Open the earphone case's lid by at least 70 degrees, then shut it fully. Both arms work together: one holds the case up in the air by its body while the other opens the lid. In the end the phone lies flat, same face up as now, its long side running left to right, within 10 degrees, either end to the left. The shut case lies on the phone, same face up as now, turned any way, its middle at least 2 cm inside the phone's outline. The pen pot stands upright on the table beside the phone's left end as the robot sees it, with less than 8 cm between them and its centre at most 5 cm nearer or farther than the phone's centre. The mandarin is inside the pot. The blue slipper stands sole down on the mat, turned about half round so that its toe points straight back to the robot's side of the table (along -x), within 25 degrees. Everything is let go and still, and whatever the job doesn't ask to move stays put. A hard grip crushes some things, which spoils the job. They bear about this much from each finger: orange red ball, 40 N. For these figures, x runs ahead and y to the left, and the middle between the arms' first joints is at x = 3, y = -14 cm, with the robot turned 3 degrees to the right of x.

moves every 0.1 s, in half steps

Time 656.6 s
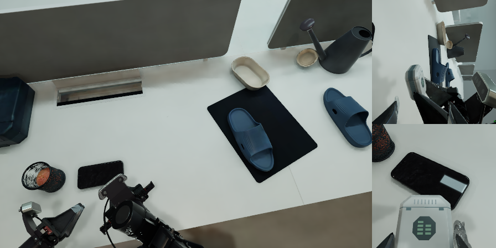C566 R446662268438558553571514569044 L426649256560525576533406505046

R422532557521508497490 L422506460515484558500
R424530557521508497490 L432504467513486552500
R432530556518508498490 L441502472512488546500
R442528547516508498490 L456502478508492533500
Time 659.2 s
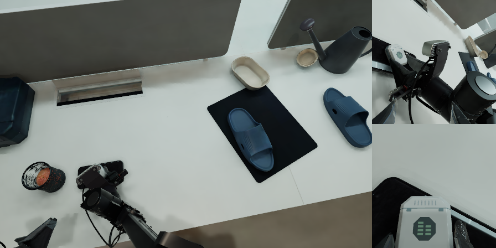C566 R422683286445549567577499564054 L411648248540533585565424498049

R500500500500500500518
hold
hold
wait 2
R509482489
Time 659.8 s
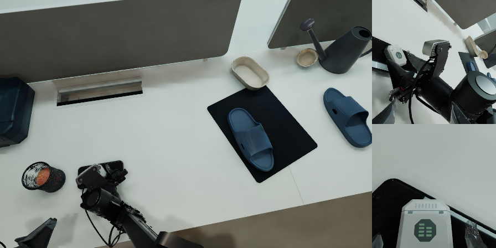C566 R422683285445549567577499564065 L411648248540533585565424498049

R517462478
R531438460
R539428447
R548428440
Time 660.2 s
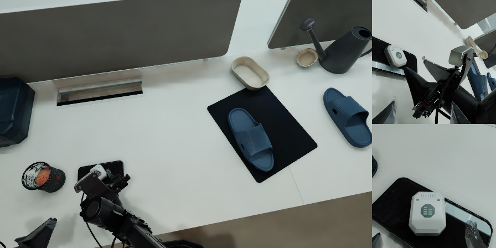C566 R428671278444549567576498565065 L411648248540533585565424498049

R555430434
R536458458
R514488484
R506508497
